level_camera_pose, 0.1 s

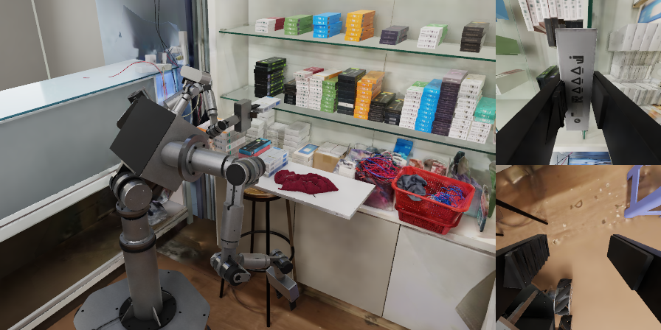R 165 1293 1300, 19 97 17, 61 2 -79, 72. L 43 655 1955, 56 0 83, -1 100 1, 23. Base. Camera 928, 0 44 90, 100 0 0
R541823575519597517561502421072 L511664739556500583499600501023 B500500500

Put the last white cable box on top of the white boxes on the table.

L509664736556500583500600501019
